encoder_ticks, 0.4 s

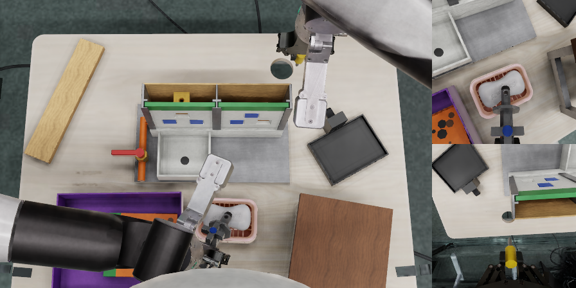R joints 109 24 -126 -75 -3 -36 56, 510 -146 263, 13 -1 -99, 9 100 0, 16. L joints -60 31 108 -119 -127 11 63, 200 15 108, 8 -22 -97, -39 -90 18, 20. Camera 145 -1 1092, 25 0 -97, -1 -100 0
3283,2319,610,1198,2016,1640,2680,16,1360,2406,3278,691,605,2178,2761,20

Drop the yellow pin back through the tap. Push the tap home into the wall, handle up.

3283,2319,610,1198,2016,1640,2680,0,1331,2442,3263,600,630,2115,2839,7
